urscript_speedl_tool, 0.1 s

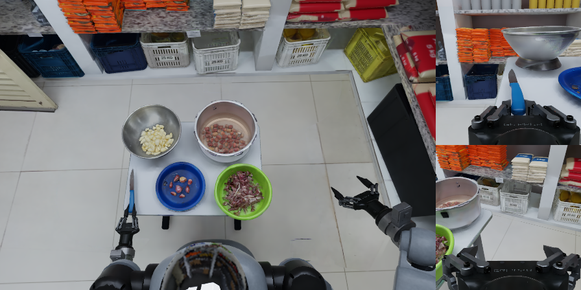R 450 934 253, -31 57 76, 93 0 38, 102. L -357 1191 212, -4 25 97, 100 0 4, 21. Camera 1344, 1 92 38, 100 -1 0

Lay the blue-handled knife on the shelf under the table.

speedl(in_tool([0.000, 0.000, 0.000, 0.00, 0.00, 0.00]), a=5) # right
rq_move(0) # right
speedl(in_tool([0.005, -0.040, -0.012, 0.00, 0.00, 0.00]), a=5) # left
rq_move(255) # left
